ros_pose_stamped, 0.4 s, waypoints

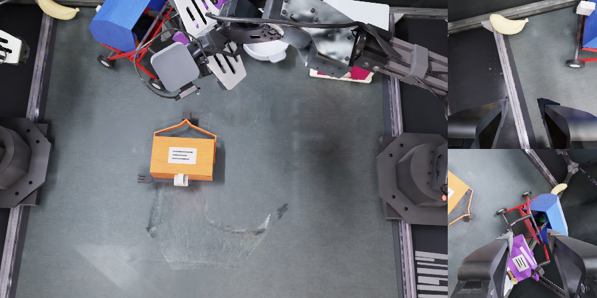R 121 61 346, 15 63 -76, 64 53 56, 39. L 207 412 162, 46 -11 -88, -24 -97 -1, 33. Camera -196 -25 939, 26 0 -97, 4 -100 1
right_pose: {position: {x: 0.1215, y: 0.0608, z: 0.3464}, orientation: {x: -0.346, y: -0.873, z: -0.340, w: 0.050}}
right_gripper: {position: 0.0386}
left_pose: {position: {x: 0.2069, y: 0.4116, z: 0.1622}, orientation: {x: 0.963, y: -0.120, z: 0.241, w: 0.027}}
left_gripper: {position: 0.0334}

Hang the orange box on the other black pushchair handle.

right_pose: {position: {x: 0.1150, y: 0.0665, z: 0.2297}, orientation: {x: -0.169, y: -0.968, z: -0.176, w: -0.048}}
right_gripper: {position: 0.0399}
left_pose: {position: {x: 0.2061, y: 0.4119, z: 0.1623}, orientation: {x: 0.963, y: -0.121, z: 0.241, w: 0.032}}
left_gripper: {position: 0.0337}
